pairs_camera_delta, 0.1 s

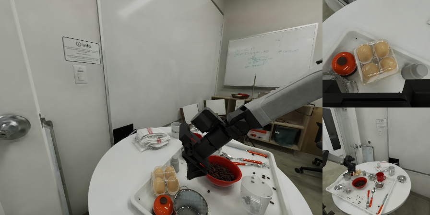R 105 237 435, -63 70 34, 16 -31 94, 34. Camera 426, 1 -97 -24

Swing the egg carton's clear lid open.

position x=-1 y=-6 z=+19 rotation rx=+1.4 ry=+0.8 rz=-0.8
